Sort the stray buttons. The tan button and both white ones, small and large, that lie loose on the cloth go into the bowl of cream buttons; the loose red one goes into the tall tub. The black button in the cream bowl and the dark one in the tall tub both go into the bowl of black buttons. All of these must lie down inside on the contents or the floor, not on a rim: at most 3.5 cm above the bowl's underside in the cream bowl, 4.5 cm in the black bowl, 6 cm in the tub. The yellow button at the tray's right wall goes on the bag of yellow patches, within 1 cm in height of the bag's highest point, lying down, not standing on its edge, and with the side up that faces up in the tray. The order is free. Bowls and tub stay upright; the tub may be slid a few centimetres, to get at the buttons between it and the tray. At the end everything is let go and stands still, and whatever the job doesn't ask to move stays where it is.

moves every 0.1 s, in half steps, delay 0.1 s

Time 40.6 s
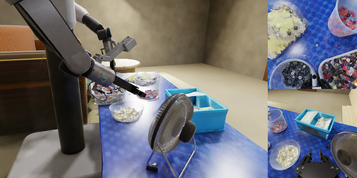C519 R510559399568556547556502417022e432453342 L470576543520598500499500400014e397468569

L471530570502492500500
L482554547502496500500e491520485
L489566513e503538472
L492570503
L498552498
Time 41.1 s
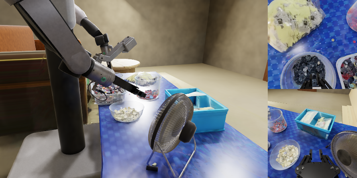C519 R510559399568556547556502417022e432453342 L465585556521598501504500400014e394466569

L500532498
L504512498500500500514
L504504498500500500507
hold
hold
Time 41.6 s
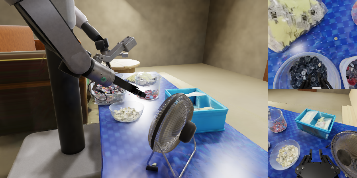C519 R510559399568556547556502417022e432453342 L465593556520598501505500400022e396471567

hold
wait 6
L498486500
L498472500
L502444500502496502500
L506426499502494504500
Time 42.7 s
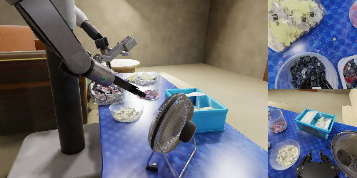C519 R510559399568556547556502417022e432453342 L464589555519598501505500400021e395469568

L532430483500496502500
L547442474500496502500
L574460455498496502500
L592474444498494502500
L600496439498494500500e565566444
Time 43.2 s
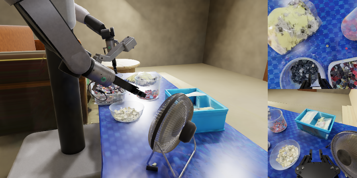C519 R510559399568556547556502417022e432453342 L474576549514599502510501400021e399470567

L598514443500494502500e576562435
L583532445498492504500
L579538451498494502500
L549552468502494504500
L530560481502494504500
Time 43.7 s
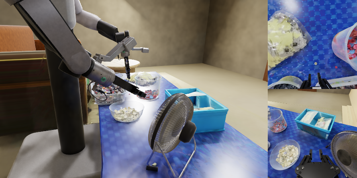C519 R510559399568556547556502417022e432453342 L495582536512599502515501401021e417482553

L509554495
L502540500
L500520504
L500506502
hold
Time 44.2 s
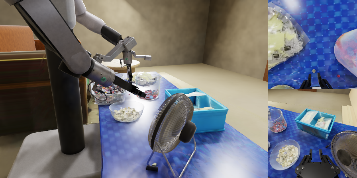C519 R510559399568556547556502417022e432453342 L497592534510599503517501401021e424484546

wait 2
L502512500
L500524500502498500500
L498528500
L500526498
L500518500
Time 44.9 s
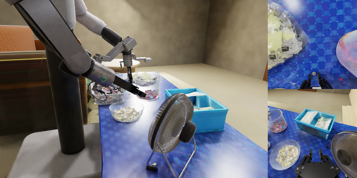C519 R510559399568556547556502417022e432453342 L497597534510599504518502402021e426485544

L500510502
L500508500
L500508500
L500506500500500500495
L500504502500500500495
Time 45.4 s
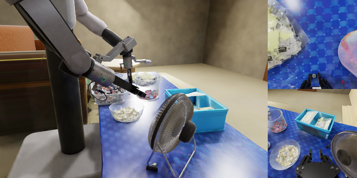C519 R510559399568556547556502417022e432453342 L497600534510599504518502402020e428485542

L500504502500500500495
L500504502500500500495
L500504502502500500495
L498502504502500500495
L496502504500500500495
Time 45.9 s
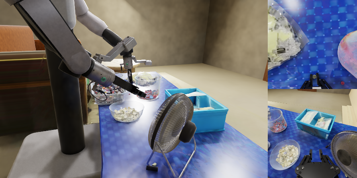C519 R510559399568556547556502417022e432453342 L498600534510599504517502402012e429485541

L496502504500500500495
L496502502500500500495
L496502502502500500508
L496502502
L496502502
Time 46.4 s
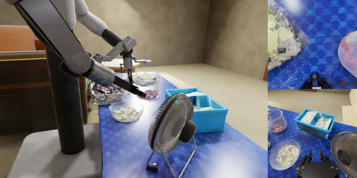C519 R510559399568556547556502417022e432453342 L498600534510599504517502402012e429485542

L496502502
L496502502
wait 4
L498496502
L498492502
L500472500498502500500
L504454498496506498500
